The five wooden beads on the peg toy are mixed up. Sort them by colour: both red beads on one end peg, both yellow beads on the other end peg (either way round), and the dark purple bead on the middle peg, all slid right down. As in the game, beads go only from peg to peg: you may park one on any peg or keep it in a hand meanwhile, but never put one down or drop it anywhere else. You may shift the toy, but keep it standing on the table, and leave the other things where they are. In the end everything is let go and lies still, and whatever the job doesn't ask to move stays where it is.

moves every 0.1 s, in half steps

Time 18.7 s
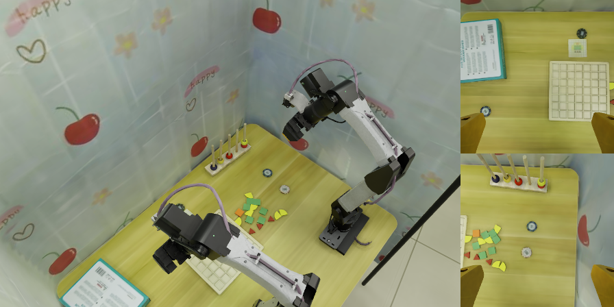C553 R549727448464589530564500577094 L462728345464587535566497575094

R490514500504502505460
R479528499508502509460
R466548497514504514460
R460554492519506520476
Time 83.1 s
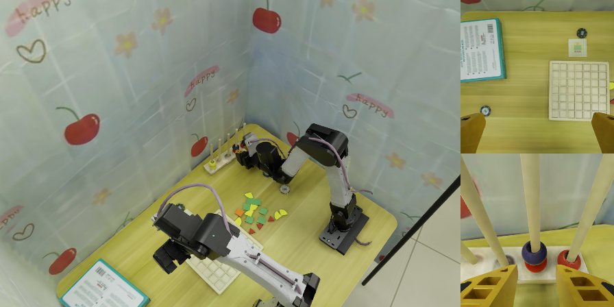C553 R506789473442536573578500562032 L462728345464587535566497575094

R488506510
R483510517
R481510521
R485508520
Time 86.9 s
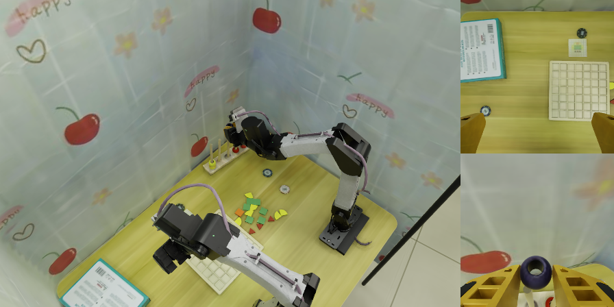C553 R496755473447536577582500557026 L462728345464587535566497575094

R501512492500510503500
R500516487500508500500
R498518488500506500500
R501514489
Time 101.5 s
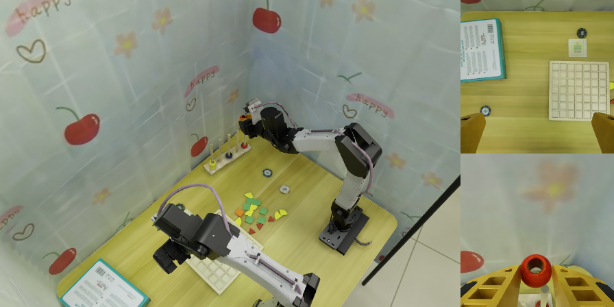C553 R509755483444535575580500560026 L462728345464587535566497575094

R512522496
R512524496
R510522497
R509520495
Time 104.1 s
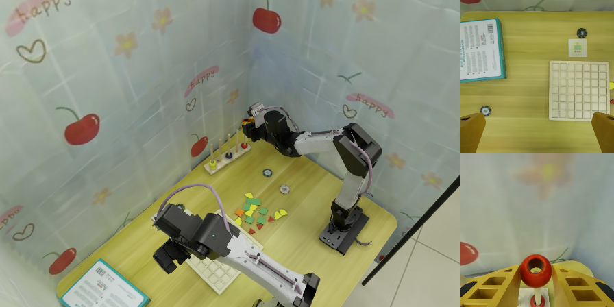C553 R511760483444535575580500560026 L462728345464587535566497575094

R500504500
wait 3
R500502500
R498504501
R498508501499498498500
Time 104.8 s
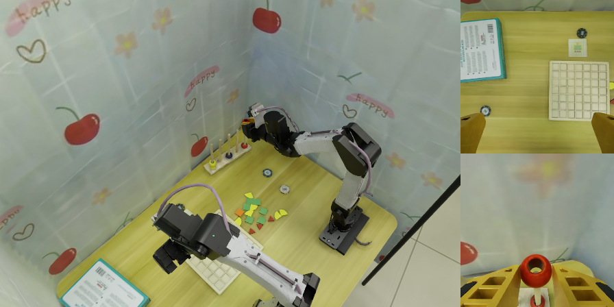C553 R511760483444535575580500560026 L462728345464587535566497575094

R500514500
R500518500496500495500
R498520501
R498518501
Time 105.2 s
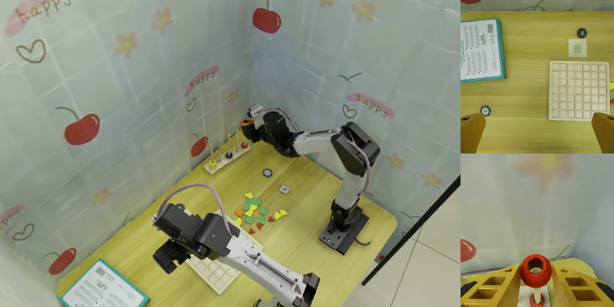C553 R511762483444537574580500561026 L462728345464587535566497575094

R500516500497500497500
R500508500
R500506500
R500506500
R500506500
R500506500
R500504500
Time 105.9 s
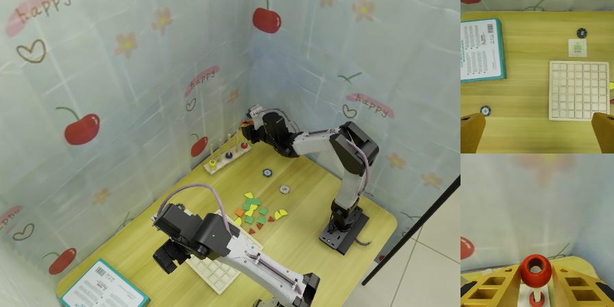C553 R511763483444538574580500561026 L462728345464587535566497575094

hold
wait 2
R500518497501500502500
R501534494504500505500
R502564493
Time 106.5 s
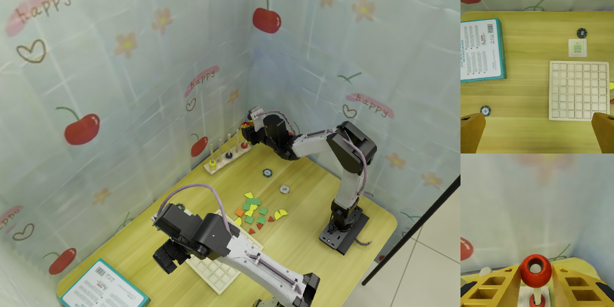C553 R511766483443535575580500561026 L462728345464587535566497575094

R502582493
R501590494
R500590497
R500578497
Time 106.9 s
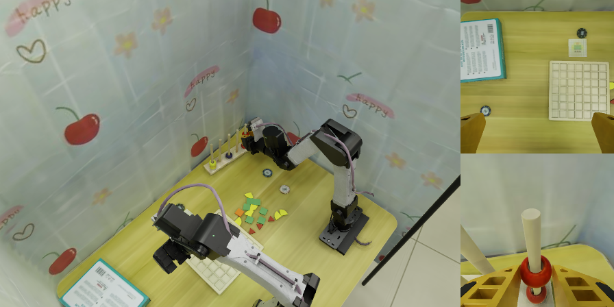C553 R512781483443535575580500560026 L462728345464587535566497575094

R499570496
R497548497
R499534498
R497520500
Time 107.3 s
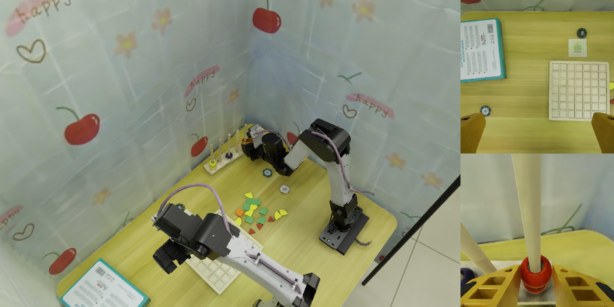C553 R512789482444536574580500560026 L462728345464587535566497575094

R496514501
R497508500500498500514
R497502500501498502506
R496496501
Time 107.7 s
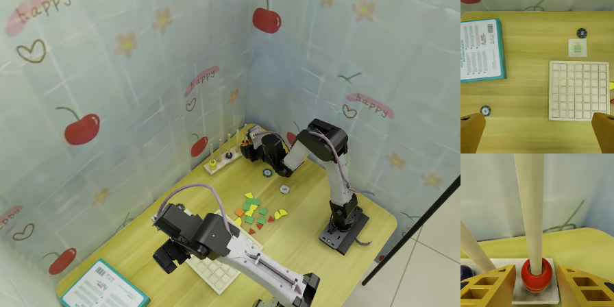C553 R511790482443536574579500561034 L462728345464587535566497575094

hold
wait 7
R502490499
R505482496
R515476483500502500500
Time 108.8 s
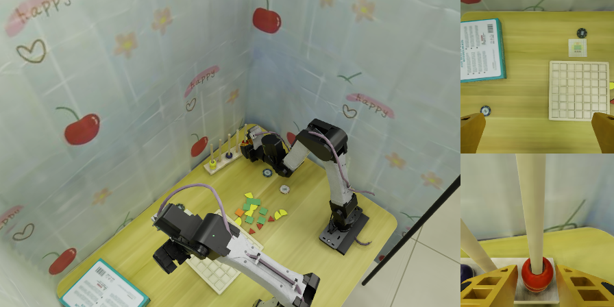C553 R512791482443537574579500561032 L462728345464587535566497575094

R524468470
R533446455
R535432445504500505500
R540424442504502505537
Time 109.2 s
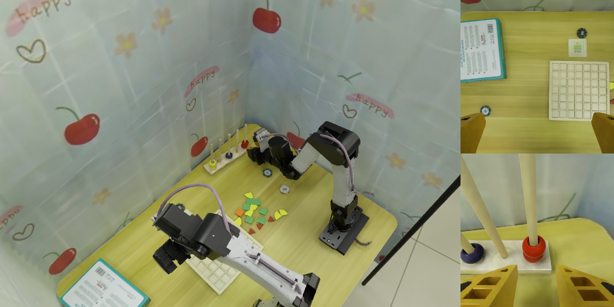C553 R518787475443539573579500562041 L462728345464587535566497575094

R537422441505502506537
R533426452505504506518
R530436460504504505500
R523450471502504506500
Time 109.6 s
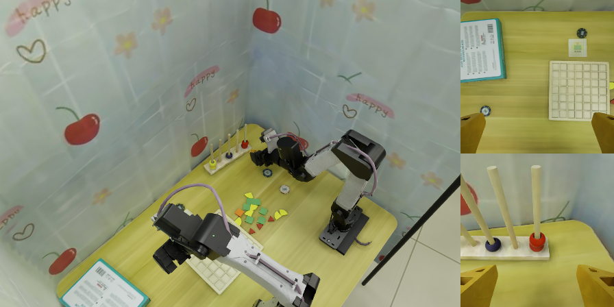C553 R524777467443538573578499562068 L462728345464587535566497575094

R517458476502504506500
R510474484501504504500
R505482491
R505488493
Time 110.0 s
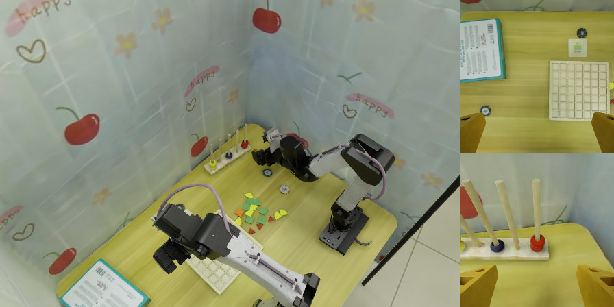C553 R525774466442537573578499562068 L462728345464587535566497575094

R503490495
R503488495
R503488495
R503490495
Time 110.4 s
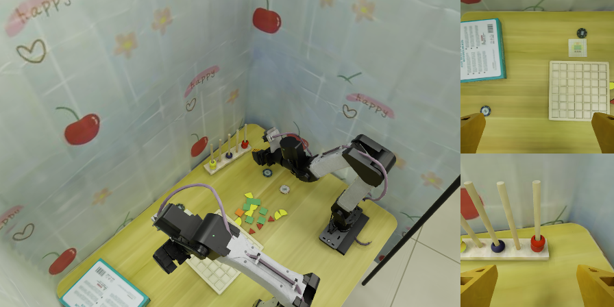C553 R525773465443536573579500562068 L462728345464587535566497575094

R503494497
hold
hold
hold
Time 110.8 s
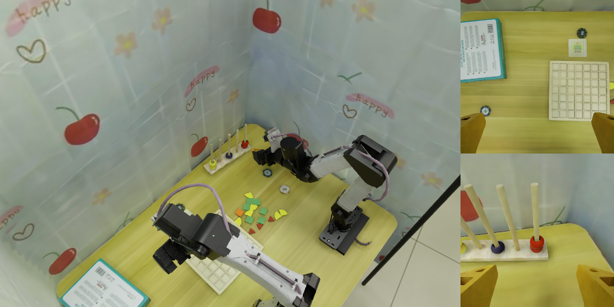C553 R525773465443536574580500561068 L462728345464587535566497575094

hold
hold
hold
hold
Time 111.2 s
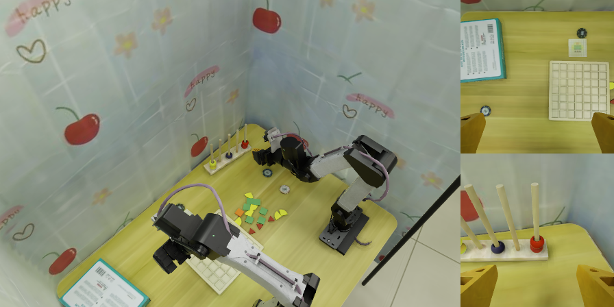C553 R525773465443536574580500561068 L462728345464587535566497575094

hold
hold
hold
hold
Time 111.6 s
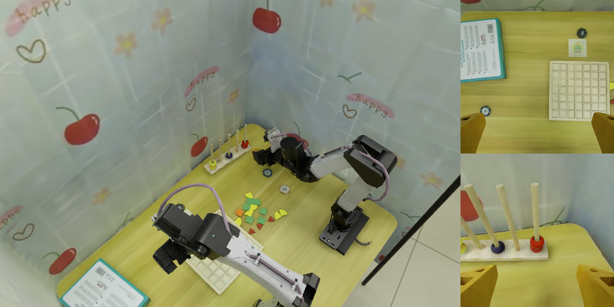C553 R525773465443536574580500561068 L462728345464587535566497575094

hold
hold
hold
hold
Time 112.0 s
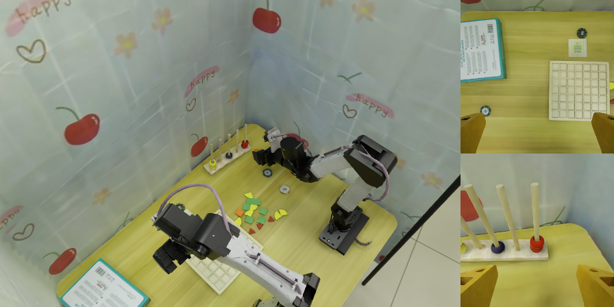C553 R525773465443536574580500561068 L462728345464587535566497575094

done
